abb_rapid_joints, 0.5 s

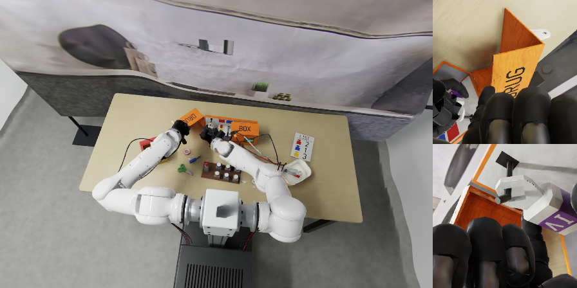R joints -43 -89 6 -43 -148 4 -2, 595 98 76, 91 -26 -31, -27 -96 3, 37, tips -45 -139 187, -27 -183 188, -25 -129 97, -21 -133 86, 2 -125 79. L joints 75 -33 -56 -112 64 3 -34, 476 248 165, 7 -1 -100, 100 -5 7, 67, tips -62 106 201, -36 189 202, -20 121 109, -9 124 99, 0 122 84. Camera -181 10 1372, 46 3 -89, 10 -100 1
T_ROB_R: MoveAbsJ [-43.2,-89.0,6.2,-42.9,-147.8,4.5,-1.5], vmax, fine, tool0;
T_ROB_R: g_MoveTo 36.6;
T_ROB_R: Set_thumb [-45.4,-139.1,187.2];
T_ROB_R: Set_index [-27.4,-183.3,188.2];
T_ROB_R: Set_middle [-25.4,-128.9,97.4];
T_ROB_R: Set_ring [-20.9,-133.5,86.4];
T_ROB_R: Set_little [2.0,-124.6,79.2];
T_ROB_L: MoveAbsJ [74.7,-32.7,-55.8,-112.3,63.6,3.2,-34.3], vmax, fine, tool0;
T_ROB_L: g_MoveTo 67.3;
T_ROB_L: Set_thumb [-62.0,106.1,200.7];
T_ROB_L: Set_index [-36.0,188.6,202.4];
T_ROB_L: Set_middle [-20.4,121.2,109.5];
T_ROB_L: Set_ring [-8.7,123.6,99.0];
T_ROB_L: Set_little [-0.5,121.5,84.3];

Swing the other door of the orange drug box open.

T_ROB_R: MoveAbsJ [-50.8,-76.8,7.4,-70.5,-145.8,-4.8,11.9], vmax, fine, tool0;
T_ROB_R: g_MoveTo 67.8;
T_ROB_R: Set_thumb [-65.1,-123.1,187.6];
T_ROB_R: Set_index [-46.9,-206.0,191.7];
T_ROB_R: Set_little [2.1,-124.6,79.3];
T_ROB_L: g_MoveTo 68.3;
T_ROB_L: Set_thumb [-61.4,106.2,200.9];
T_ROB_L: Set_index [-35.7,188.3,202.3];
